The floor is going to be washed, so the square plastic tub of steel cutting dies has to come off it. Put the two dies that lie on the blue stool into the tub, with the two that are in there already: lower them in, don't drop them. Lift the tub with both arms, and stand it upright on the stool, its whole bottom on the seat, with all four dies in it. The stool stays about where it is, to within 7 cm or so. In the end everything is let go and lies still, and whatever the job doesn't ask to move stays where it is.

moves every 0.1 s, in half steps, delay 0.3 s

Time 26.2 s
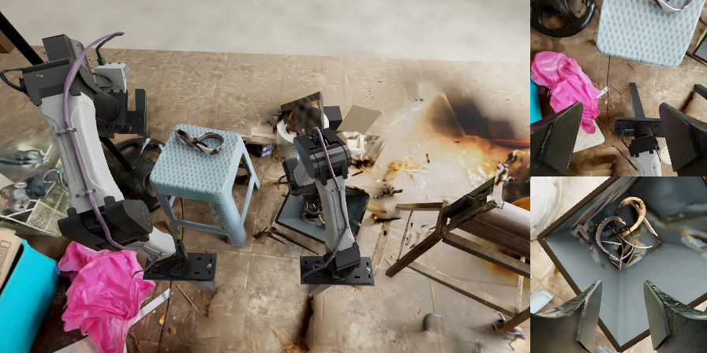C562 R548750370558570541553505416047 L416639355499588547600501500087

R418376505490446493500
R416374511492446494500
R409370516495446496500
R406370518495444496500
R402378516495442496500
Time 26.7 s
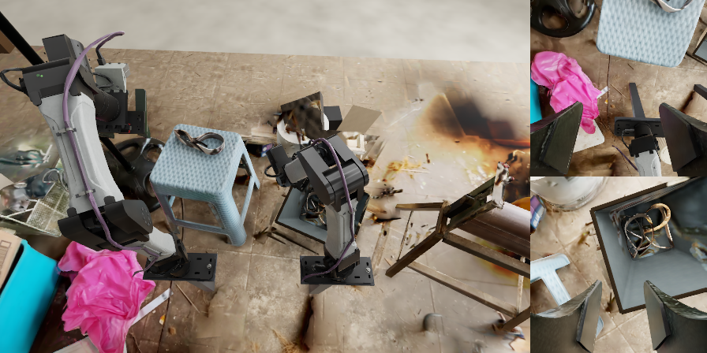C562 R532726374544570557578503437047 L416639355499588547600501500087

R402386516496442495500
R402398513498440496500
R402406513498440499500
R402416513500442500500
R401422515502442501500
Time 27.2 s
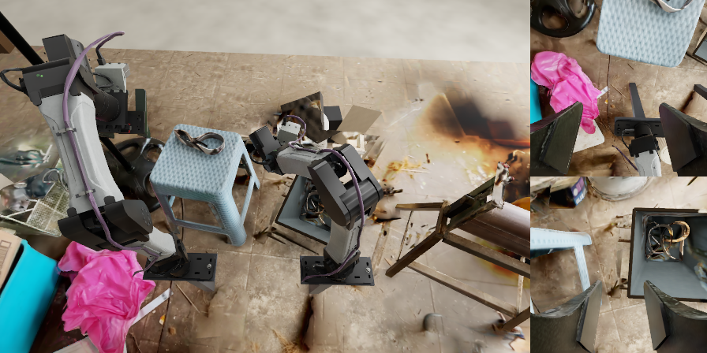C562 R514706379524570567594500466047 L416639355499588547600501500087

R420438511503454502500
R417452512503454502500
R412462513502450501500
R425468512502460501500
R413480514500456503500
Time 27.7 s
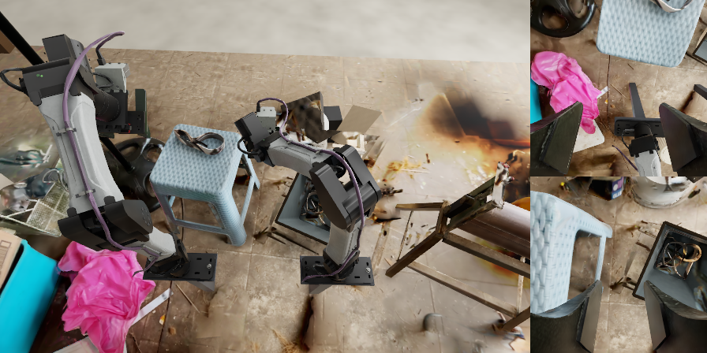C562 R498695382503571570600499497047 L416639355499588547600501500087

R406490514500452503500
R420490511502460504500
R411490514504456505500
R400486519507450507500
R409480523509460509500
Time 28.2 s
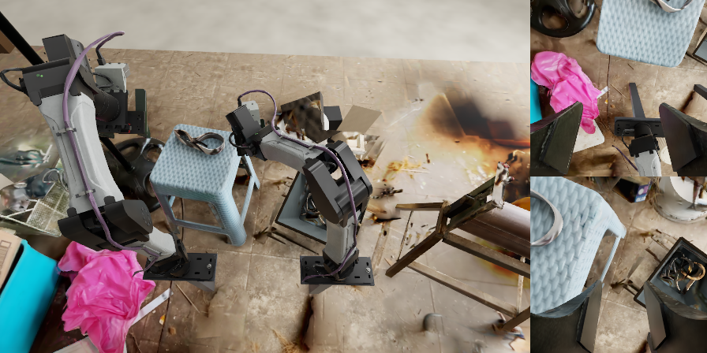C562 R487694384487573568598498522047 L416639355499588547600501500087

R403482521507454510500
R396484521507450510500
R409480520509458511500
R401484517507454510500
R395484516507450510500
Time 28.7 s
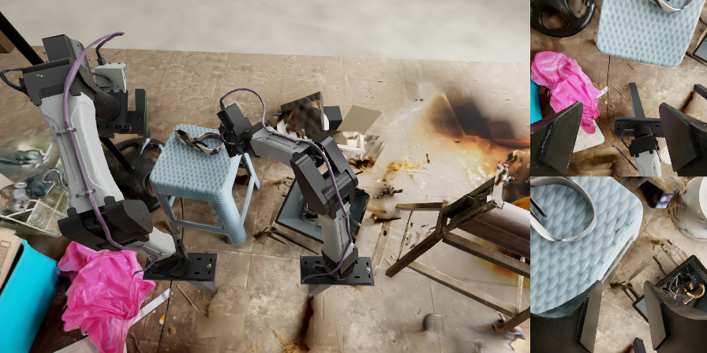C562 R476697387473574561590497543047 L416639355499588547600501500087

R407480517507458510500
R413486508506458509500
R419490503503458507500
R415490505503458507500
R432492498501466506500
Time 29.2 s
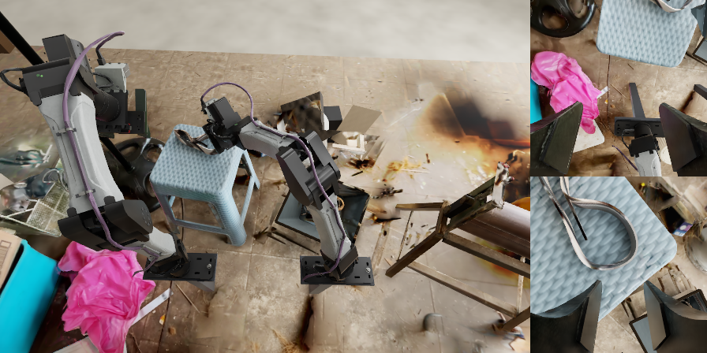C562 R462698391458573554577498563047 L416639355499588547600501500087

R443494491501470506500
R448492490499472504500
R446490496501474506500
R447490494501476506500
R453492490501478506500
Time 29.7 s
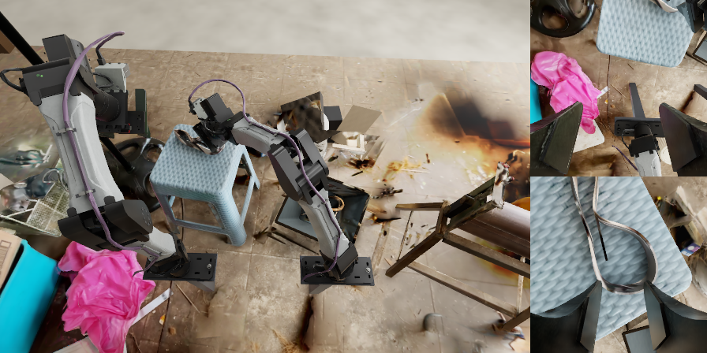C562 R453699394448572546565498576047 L416639355499588547600501500087

R455492490501480506500
R454490492501480506500
R455490494501480506500
R460490491501484506500
R468490489499486504500
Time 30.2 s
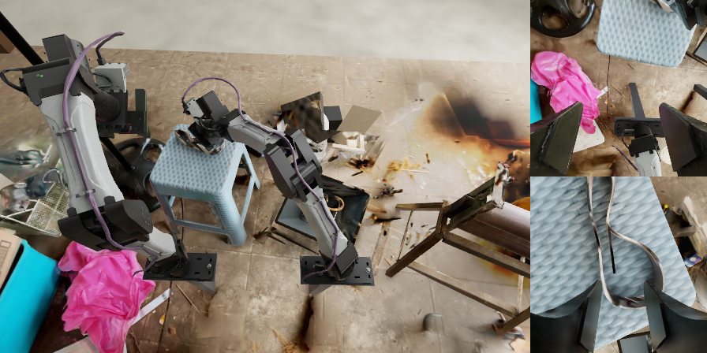C562 R448699395444572542558498581047 L416639355499588547600501500087

R472490487499490504500
R473490490500490507500
R473490490500492507500
R473490490500492507500
R476490492501494506500
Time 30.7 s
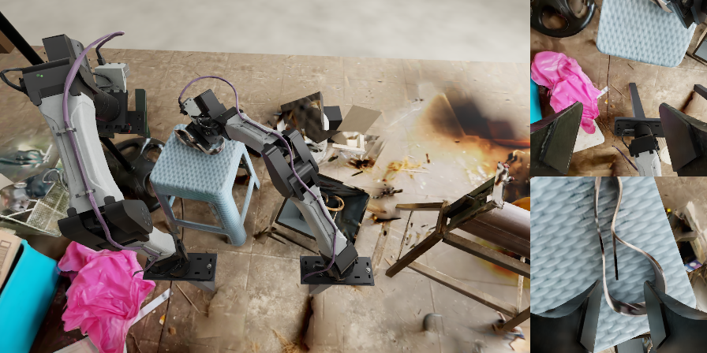C562 R446699395443572539555498584047 L416639355499588547600501500087

R484492496502496504500
R491494499
R498496503
R499496504
R501496506
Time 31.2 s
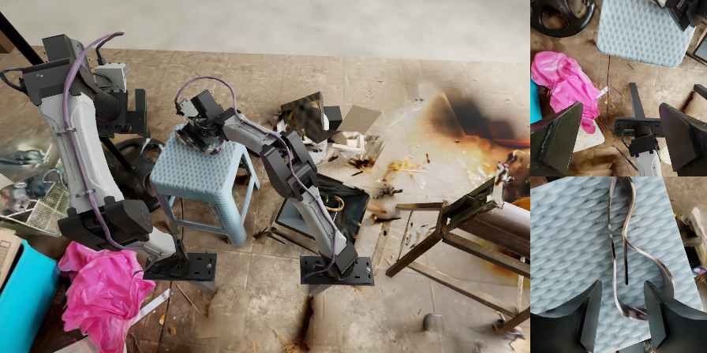C562 R443699393440571537552499586047 L416639355499588547600501500087

R499496504
R499496504
R499496504
R499496504
R499498504
R500498503
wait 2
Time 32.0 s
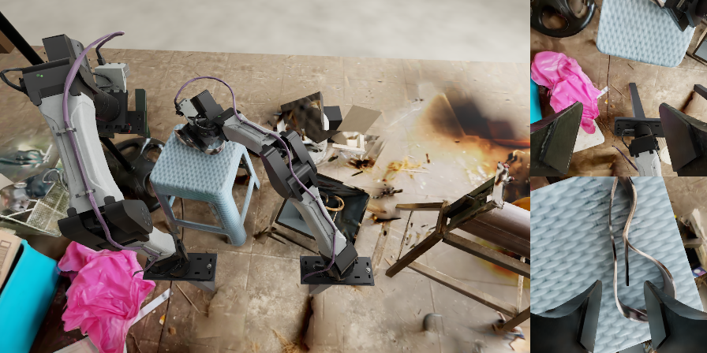C562 R443698393440571537551499586047 L416639355499588547600501500087

R496516505
R493530507
R491546509
R494558505
R496552502
R500546500
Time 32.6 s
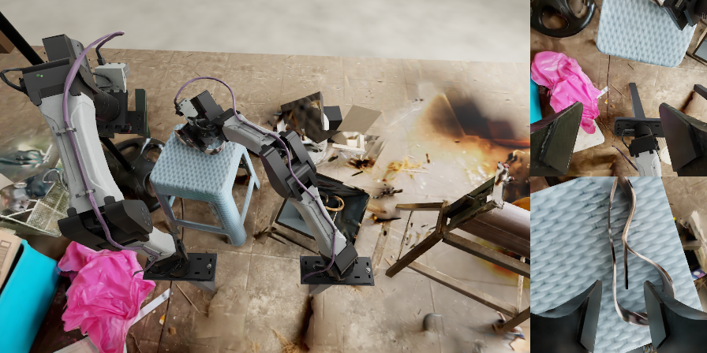C562 R442700394439570537551499586047 L416639355499588547600501500087

R502538497
R505532494
R506528492
R509526491495500496500
R509528491495500496500
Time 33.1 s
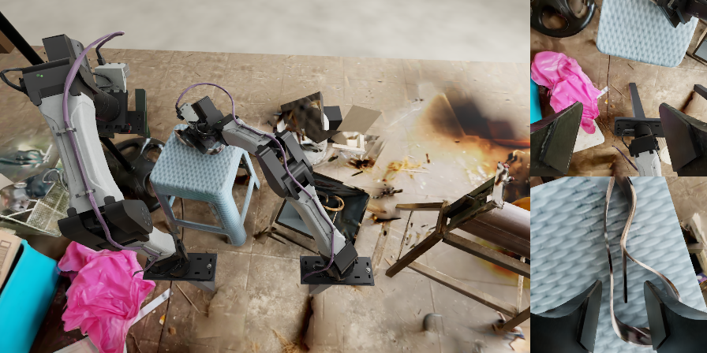C562 R441705396438569538551498586047 L416639355499588547600501500087

R510528490494500495500
R507524490494500495460
R505516494495500496460
R505510494497500498469
R507508497498502496481
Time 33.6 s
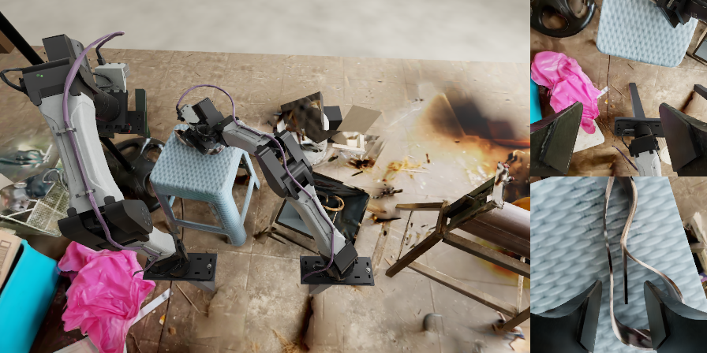C562 R441707395439569538551499586039 L416639355499588547600501500087

R507508497498502496480
R507508497498502496480
R507496497
R507482497
R505456496
R506432495
R505408496
R500384503
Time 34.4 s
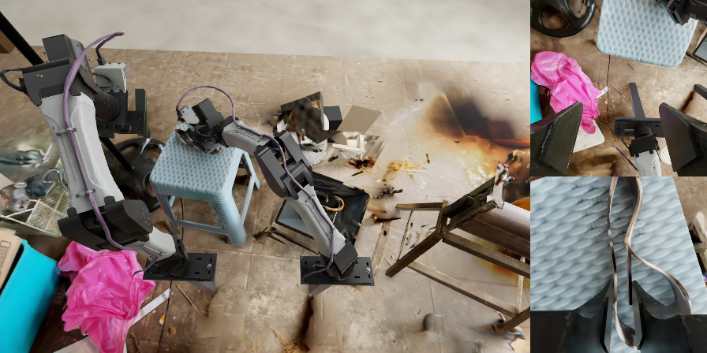C562 R441707395438570537551500586020 L416639355499588547600501500087

R494388508508500506490
R487398515512500511490
R484410518515500513490
R482412522517500514490
R478406526518500516490
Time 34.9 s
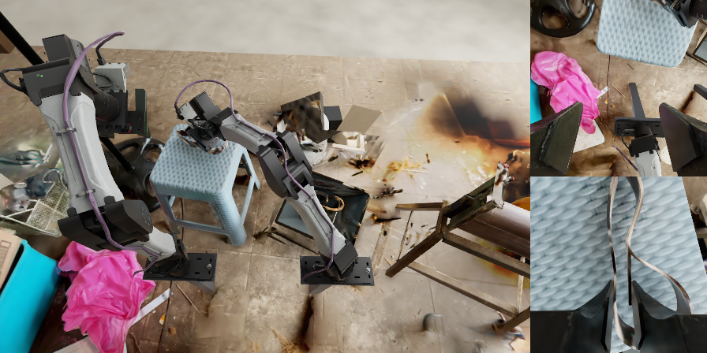C562 R444704392444577532551502586019 L416639355499588547600501500087

R476406527520500517490
R477410525520500517490
R483426520517500514490
R488438513513500512490
R488444513512500511490
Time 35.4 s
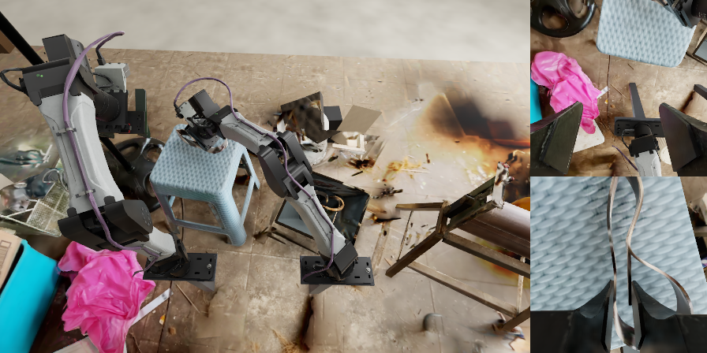C562 R444701392444577532551502586019 L416639355499588547600501500087

R489454512510500510490
R491472509507500507490
R496492505
R500506500
R502514497
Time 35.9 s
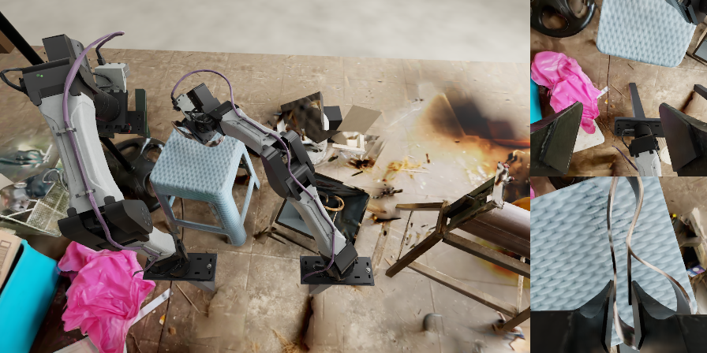C562 R442693394440572536551500586019 L416639355499588547600501500087

R502514497
R502514497
R502512497
R502512497
R502512497
R502512497
R502512497
R524512490497510498490
R546510484497518498490
R571500477497530498490
R578476485503538502490
R567456499509538509490
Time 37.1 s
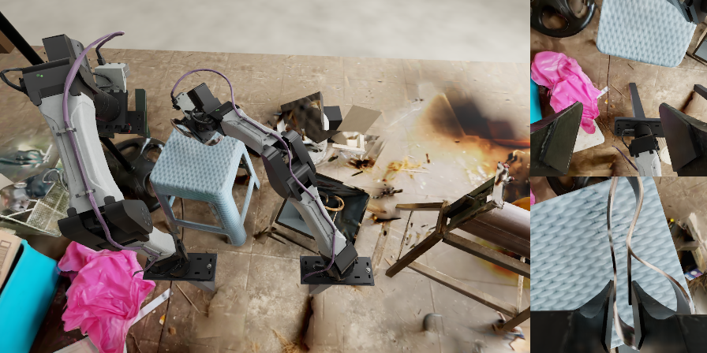C562 R443694393440571537552500585019 L416639355499588547600501500087

R569454508510540510490
R576466511509544509490
R577484506506542505490
R584498499503544502490
R586502498503544502490
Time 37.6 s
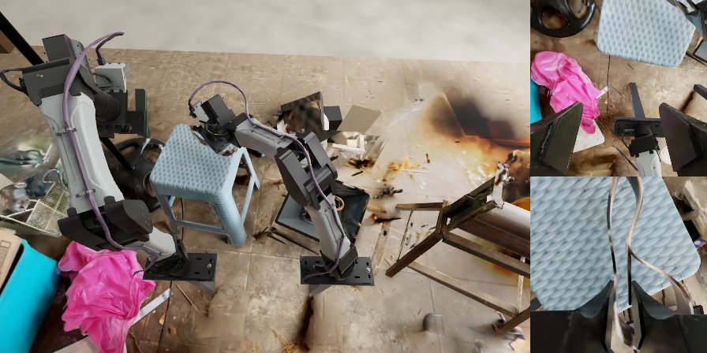C562 R457694386448573545566500575019 L416639355499588547600501500087

R581502497503542502490
R582502500506544502490
R583506501506546502490
R582510500506544502490
R586518500504544501490
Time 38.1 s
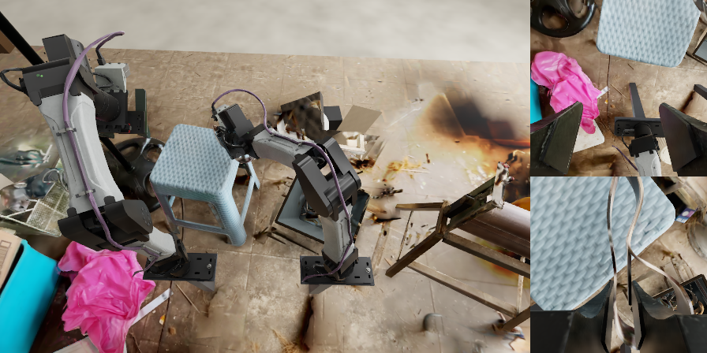C562 R473696382459573555581500559019 L416639355499588547600501500087

R589524500504546501490
R588528497504544501490
R587534496504544501490
R587536496506544499490
R587540496506544499490
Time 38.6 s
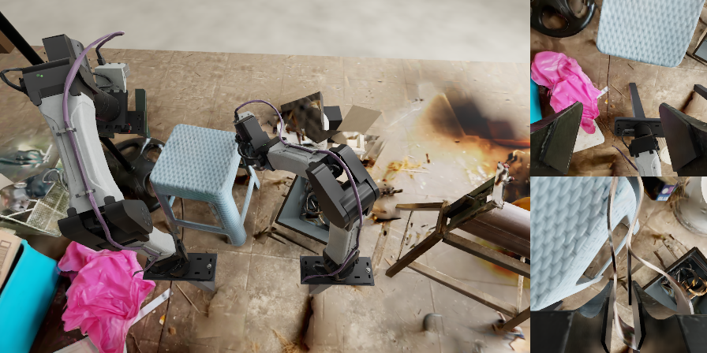C562 R488700378472573563592501540019 L416639355499588547600501500087

R564524504506536499490
R564528504506534499490
R566534504507536500490
R581548494506538499490
R568540495504532495490
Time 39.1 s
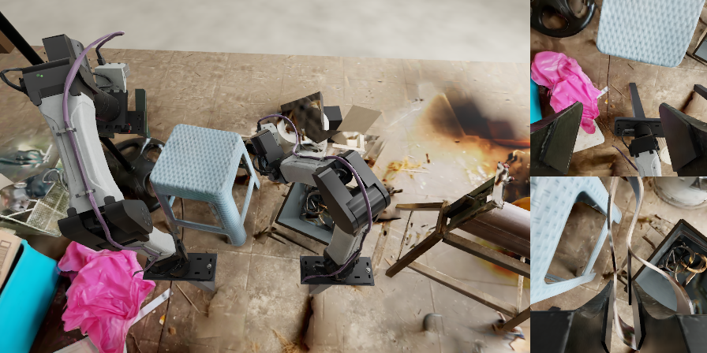C562 R501708374485573567598501521019 L416639355499588547600501500087

R564540497504532495490
R563542501505534496490
R575560495505538496490
R567556492500532493490
R570568489499532492490
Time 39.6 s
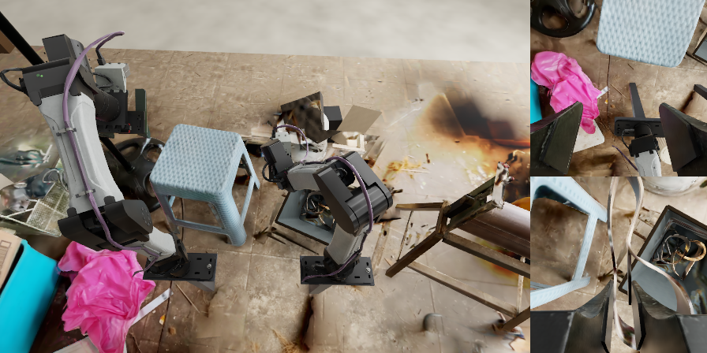C562 R511715372494572569600502507019 L416639355499588547600501500087

R571574487496532492490
R582586483496534492490
R570572482494530491490
R568572480497530490490
R569570483499530492490
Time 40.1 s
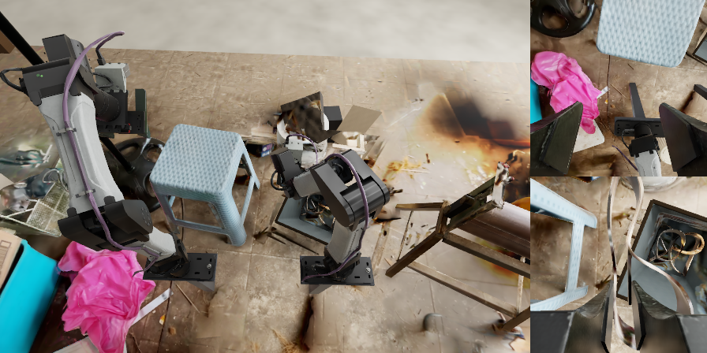C562 R520722371503570571600504492019 L416639355499588547600501500087

R581582480499536492490
R574570477495530489490
R573568474495530489490
R574568477497530490490
R584580472497536490490
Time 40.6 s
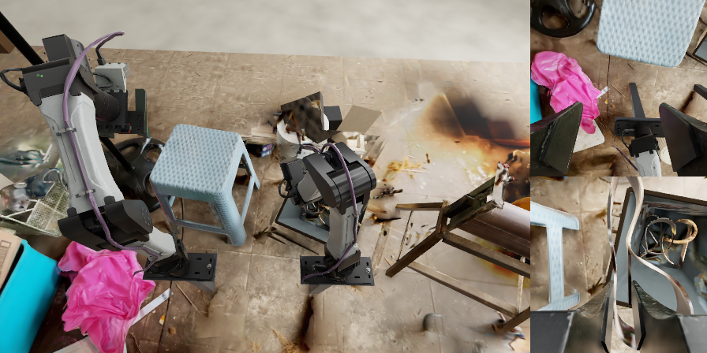C562 R530734369513571569598504478019 L416639355499588547600501500087

R573570467493530490490
R574568462493530490490
R573568467496530492490
R586582463497534490490
R575570458491530489490
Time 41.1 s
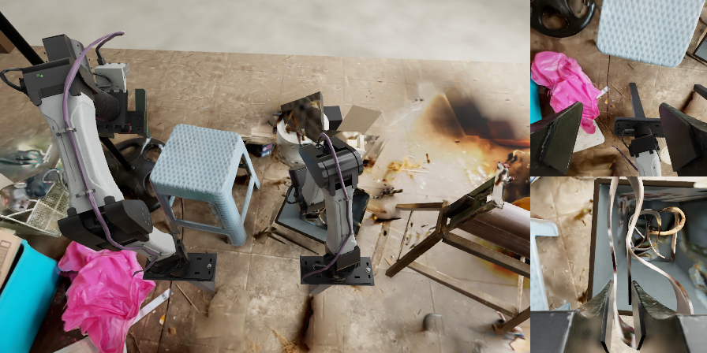C562 R539744367522571567594504465019 L416639355499588547600501500087

R572566458493530490490
R572562465495530489490
R580574461494532491490
R573566457491530489490
R562556458493526490490
